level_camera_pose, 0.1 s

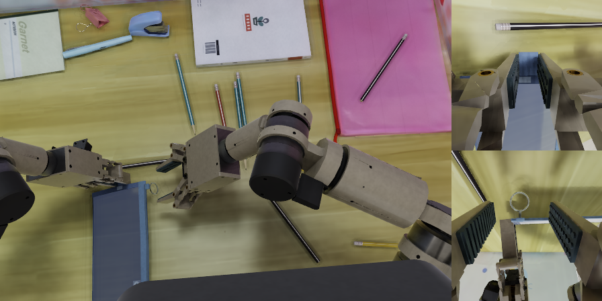R -108 830 238, -61 79 -5, 8 0 -100, 49. L -194 856 254, 39 91 14, 91 -40 8, 16. Camera 901, 0 94 34, 100 0 0
R473707310439579495508500400049 L451714314539591514591460508016

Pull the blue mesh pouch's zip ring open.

R473708310439579495508500400049 L451714313539591514591460508000
